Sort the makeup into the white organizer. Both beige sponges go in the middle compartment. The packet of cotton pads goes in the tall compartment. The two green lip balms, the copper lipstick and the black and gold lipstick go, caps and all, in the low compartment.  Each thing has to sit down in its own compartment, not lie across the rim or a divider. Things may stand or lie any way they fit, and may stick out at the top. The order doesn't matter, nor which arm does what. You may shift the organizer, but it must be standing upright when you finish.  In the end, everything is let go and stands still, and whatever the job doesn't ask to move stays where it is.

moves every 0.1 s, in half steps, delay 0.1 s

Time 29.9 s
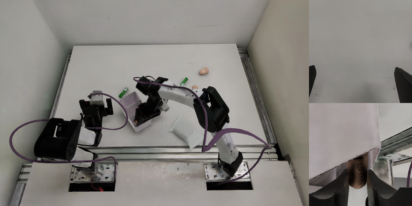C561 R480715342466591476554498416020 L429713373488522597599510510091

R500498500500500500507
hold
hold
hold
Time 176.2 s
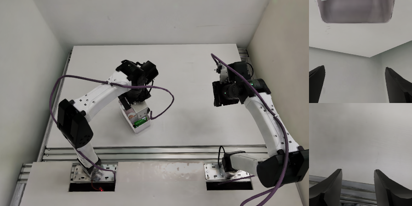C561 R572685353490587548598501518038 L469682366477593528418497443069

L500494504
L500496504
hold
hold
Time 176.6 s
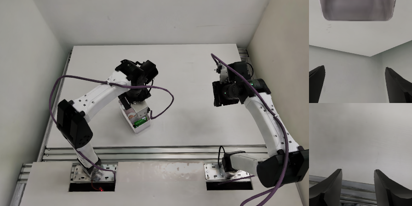C561 R572685353490587548598501518038 L469682366478593529418498443069

hold
hold
hold
hold
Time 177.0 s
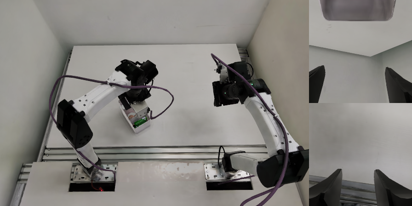C561 R572685353490587548598501518038 L469682366478593529418498443069

hold
hold
hold
hold
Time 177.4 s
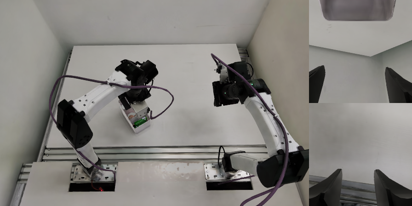C561 R572685353490587548598501518038 L469682367478593529418498443069

hold
hold
hold
hold
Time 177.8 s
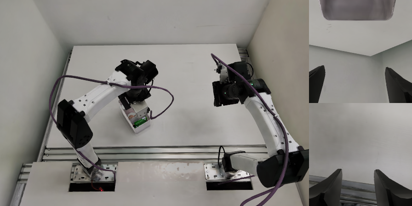C561 R572685353490587548598501518038 L469682367477593529418498443069

done
